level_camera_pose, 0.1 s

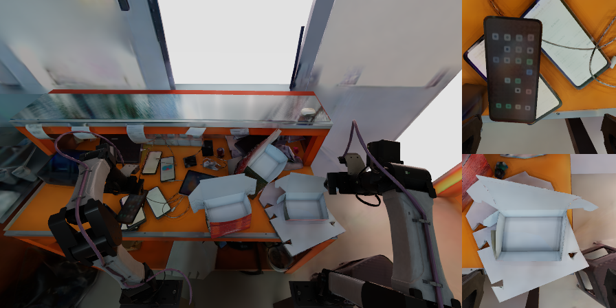R 375 535 345, 0 87 50, 100 0 -1, 90. L -421 670 397, 1 99 12, 100 0 -7, 89. Camera 846, 0 74 67, 100 0 0
R594634336500587550600500499090 L395667349501599512600500493089

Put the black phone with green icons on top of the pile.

done
